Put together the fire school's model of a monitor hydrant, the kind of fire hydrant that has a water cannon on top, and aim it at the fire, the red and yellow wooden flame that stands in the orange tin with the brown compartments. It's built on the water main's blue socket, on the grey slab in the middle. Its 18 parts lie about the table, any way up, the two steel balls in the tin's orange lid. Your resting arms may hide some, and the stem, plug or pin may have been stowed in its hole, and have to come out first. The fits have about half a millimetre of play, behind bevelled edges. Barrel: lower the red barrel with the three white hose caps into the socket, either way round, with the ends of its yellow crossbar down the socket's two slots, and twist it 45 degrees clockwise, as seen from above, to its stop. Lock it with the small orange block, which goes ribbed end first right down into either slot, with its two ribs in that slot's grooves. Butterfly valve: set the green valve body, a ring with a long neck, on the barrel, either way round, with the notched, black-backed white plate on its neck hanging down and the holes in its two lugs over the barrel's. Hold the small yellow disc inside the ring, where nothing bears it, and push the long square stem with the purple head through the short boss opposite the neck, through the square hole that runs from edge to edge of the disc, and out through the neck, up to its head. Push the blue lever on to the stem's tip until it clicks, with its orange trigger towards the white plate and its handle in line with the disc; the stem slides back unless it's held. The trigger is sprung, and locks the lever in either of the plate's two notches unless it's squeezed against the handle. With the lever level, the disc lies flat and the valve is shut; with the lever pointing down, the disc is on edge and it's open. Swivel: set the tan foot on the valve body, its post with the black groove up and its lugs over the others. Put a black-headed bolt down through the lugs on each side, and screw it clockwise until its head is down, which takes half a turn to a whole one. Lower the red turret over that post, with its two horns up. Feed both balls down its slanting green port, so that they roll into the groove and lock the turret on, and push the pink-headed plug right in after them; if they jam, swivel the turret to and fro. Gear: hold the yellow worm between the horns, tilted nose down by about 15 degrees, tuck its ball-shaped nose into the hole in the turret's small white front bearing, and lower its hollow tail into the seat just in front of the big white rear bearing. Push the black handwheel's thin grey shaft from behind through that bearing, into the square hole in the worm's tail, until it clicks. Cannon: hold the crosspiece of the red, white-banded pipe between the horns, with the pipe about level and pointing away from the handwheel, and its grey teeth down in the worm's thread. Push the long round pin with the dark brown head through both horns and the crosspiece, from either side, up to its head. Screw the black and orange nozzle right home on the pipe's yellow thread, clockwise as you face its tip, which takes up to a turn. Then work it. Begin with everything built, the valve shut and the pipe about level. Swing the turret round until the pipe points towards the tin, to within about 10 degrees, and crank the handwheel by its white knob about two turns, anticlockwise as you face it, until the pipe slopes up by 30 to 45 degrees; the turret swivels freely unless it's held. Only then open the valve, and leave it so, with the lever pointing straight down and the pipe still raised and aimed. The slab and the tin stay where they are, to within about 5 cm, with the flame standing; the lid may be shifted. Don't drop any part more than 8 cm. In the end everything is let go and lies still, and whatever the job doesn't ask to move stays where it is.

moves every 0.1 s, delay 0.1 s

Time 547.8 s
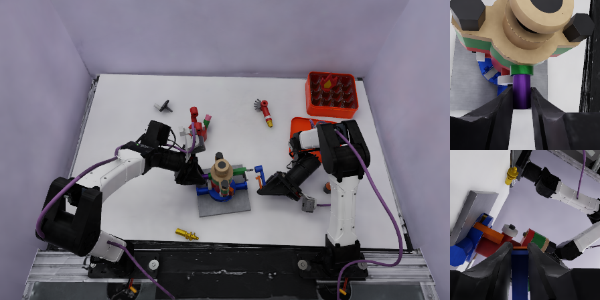C559 R530722341427526436509412454015 L488713351587550499518468407017

R497487495498507501490 L500501501503504500490
R497489497500506501490 L500500500503503500490
R497491499500505501490 L500500500503502500490
R497493501501504501490
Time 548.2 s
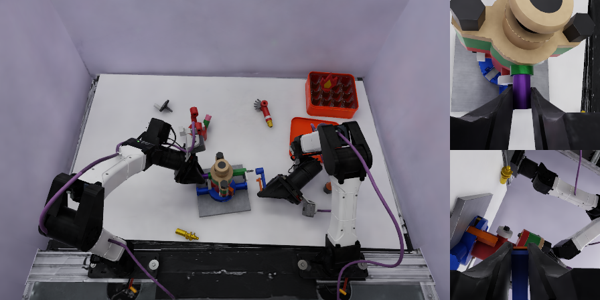C559 R530720339425523438508410457015 L487713351587549497515468406017

R498495502501504501490
R498495502502503501490
R498495502502503500490
R498495502502503500490
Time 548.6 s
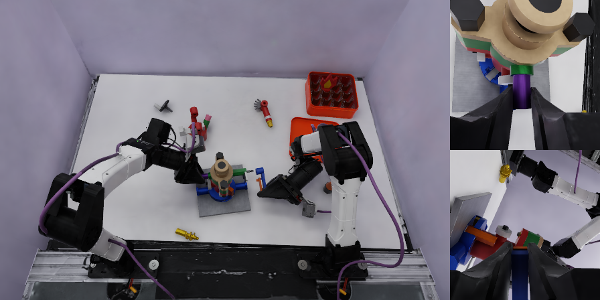C559 R530720339424522439508410458015 L487713351587550497514469406017

R498496502502503500490
R498498502
R499501502
R499503502
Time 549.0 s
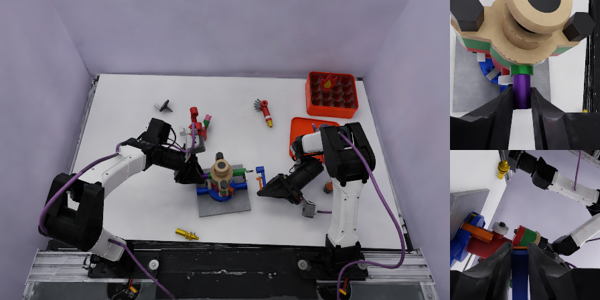C559 R529718339423522440507410458015 L487713351587550497514470406017

R500503501
R500503501
R500503501
R500503501503499501490
R500503501503499501490
R500503501
R500503501
R499506502505500501490
R497508504506500502490
R497508504507500502490
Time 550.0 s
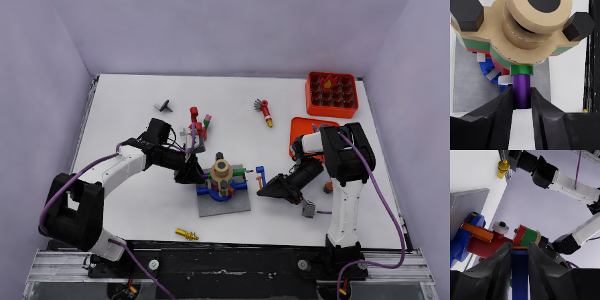C559 R529718339423522441506410458015 L487713351587550497513470406017

R497508503506500501490
R497508504505500501490
R498507503504501501490
R498506503503501501490
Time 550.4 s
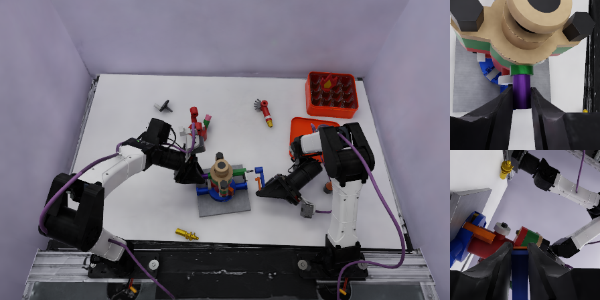C559 R529719339423524441508411454015 L487713351587550497513470406017

R499505503
R499504503
R499504503
R499504503
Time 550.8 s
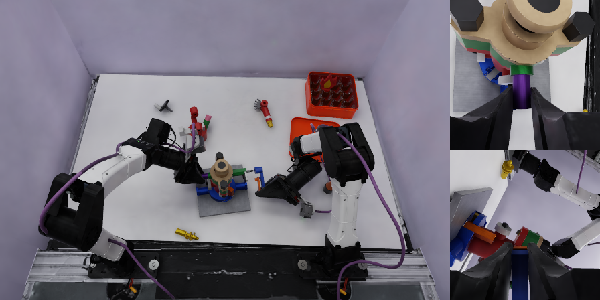C559 R528720339423525441508412453015 L487713351587550497513470406017

R499504502
R500503502
R500503501
R500502500
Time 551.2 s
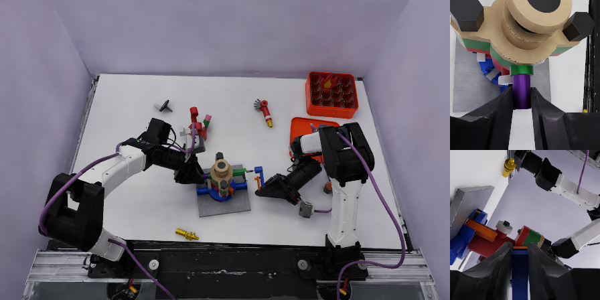C559 R528720340422525442508413451015 L487713351587550497513470406017

hold
hold
hold
hold
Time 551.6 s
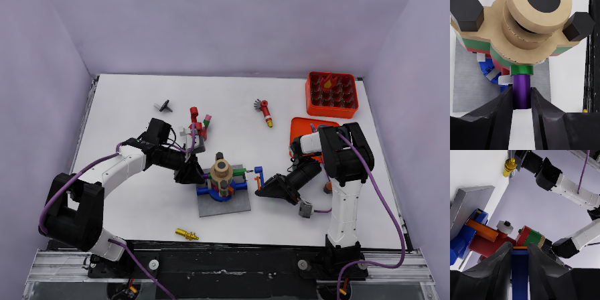C559 R528720340422525442508413451015 L487713351587550497513470406017

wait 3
R503499499
R506499499498500499490
R508499499
R509499500
R508499499
R507499498
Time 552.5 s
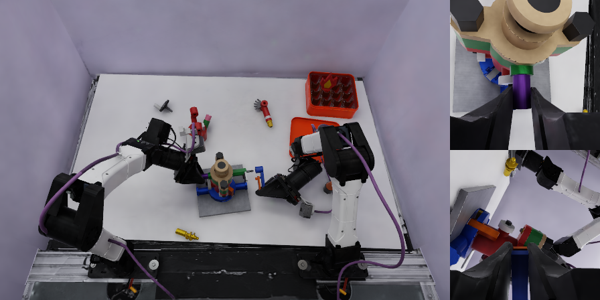C559 R529721341422525443507412452015 L487713351587550497513470406017

R503499497499499500490
R499499497
R497499497
R496499497
R494499497
R494499497
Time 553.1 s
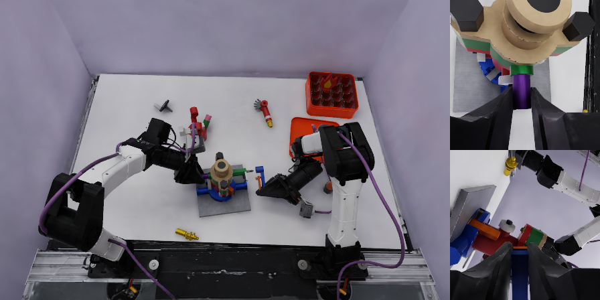C559 R529721340422524443507412453015 L487713351587550497513470405017

R493500498
R494500498500499500490
R493499499
R493499499
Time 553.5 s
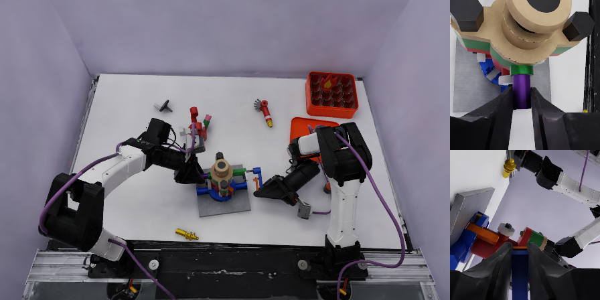C559 R527721340422524442507411454015 L487713351587550497513470405017

R492499500
R491500499
R491500499
R491500498
